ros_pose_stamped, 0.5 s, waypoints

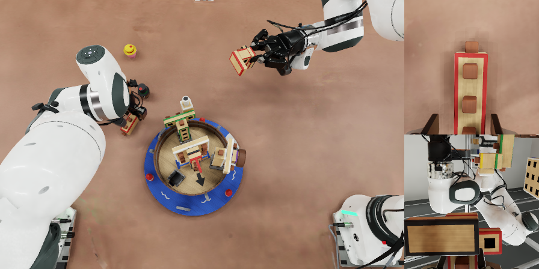R 445 -135 274, -44 88 21, -90 -44 -3, 31. L 352 263 36, -1 -1 -100, 41 91 -2, 55. Camera 0 1 849, 32 1 -95, 1 -100 0
right_pose: {position: {x: 0.4452, y: -0.1348, z: 0.2739}, orientation: {x: -0.540, y: 0.322, z: 0.655, w: 0.420}}
right_gripper: {position: 0.0313}
left_pose: {position: {x: 0.3525, y: 0.2630, z: 0.0362}, orientation: {x: -0.209, y: -0.978, z: 0.008, w: 0.005}}
left_gripper: {position: 0.0552}

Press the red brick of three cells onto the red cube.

right_pose: {position: {x: 0.4445, y: -0.1343, z: 0.2735}, orientation: {x: -0.540, y: 0.323, z: 0.654, w: 0.420}}
right_gripper: {position: 0.0000}
left_pose: {position: {x: 0.3624, y: 0.2671, z: 0.0142}, orientation: {x: -0.218, y: -0.976, z: 0.001, w: -0.001}}
